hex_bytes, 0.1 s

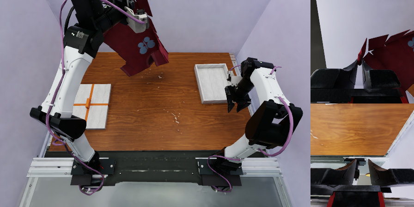R 391 697 366, -1 100 -2, 100 1 2, 40. L -95 304 597, 57 0 82, 2 100 -1, 12. Camera 844, 1 87 49, 100 -2 0

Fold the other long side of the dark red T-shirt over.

8008008008008008008898067FF7FF800800800FFF
